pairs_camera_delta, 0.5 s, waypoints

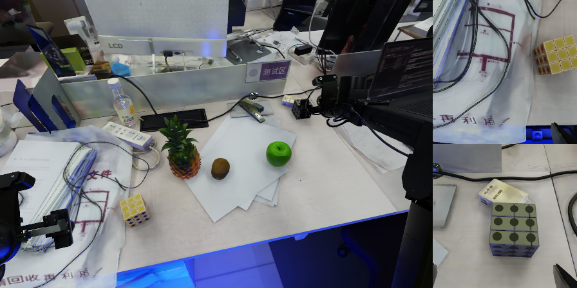R 338 -133 775, -15 -23 96, 98 -13 12, 87. L -324 167 415, -2 21 98, 98 -20 6, 87. Camera 603, 0 -65 -76

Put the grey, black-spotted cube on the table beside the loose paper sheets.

R: position x=+13 y=-1 z=+10 rotation rx=-1.5 ry=+2.4 rz=+2.4 grip=+1 | L: position x=-25 y=+16 z=-21 rotation rx=-5.0 ry=-9.4 rz=-5.4 grip=+1
